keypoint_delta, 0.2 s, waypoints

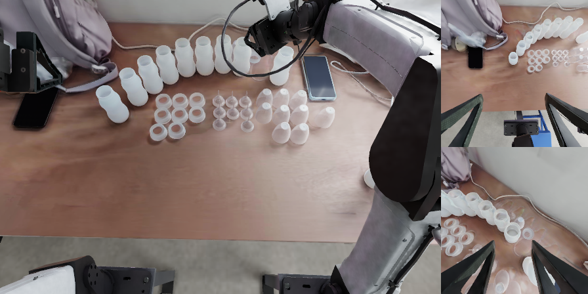R 85 405 489, -45 66 60, 77 -6 64, 58. L -279 260 233, 3 89 46, 100 -2 -2, 98. Camera 564, 0 90 43, 100 1 0

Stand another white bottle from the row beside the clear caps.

R481503528484494478478493498 L500500500
